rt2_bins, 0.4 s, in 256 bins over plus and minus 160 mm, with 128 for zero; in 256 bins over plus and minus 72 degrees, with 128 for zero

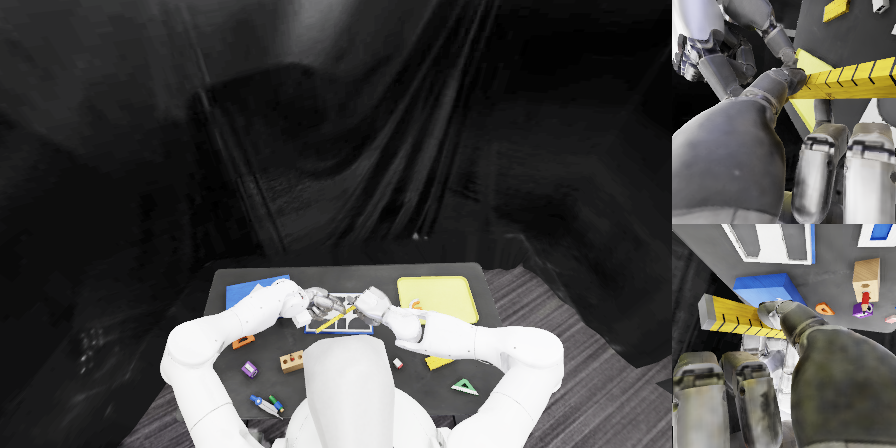R 469 -40 214, 45 32 -83, -73 -40 -55, 8, tips -39 -88 193, -40 -103 194, -22 -77 99, -3 -78 93, 16 -85 82. L 456 -4 210, -45 -82 -35, 55 6 -83, 17, tips -46 78 195, -47 104 194, -28 75 100, -8 77 94, 9 86 86. Camera -46 25 1231, 66 -2 -75, -7 -100 -3

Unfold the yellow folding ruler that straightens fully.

0 128 128 128 128 128 128 192 125 133 130 127 124 130 128 128 128 128 128 128 128 128 128 128 128 128 128 128 128 255 128 128 128 128 128 128 128 128 128 128 128 128 128 128 128
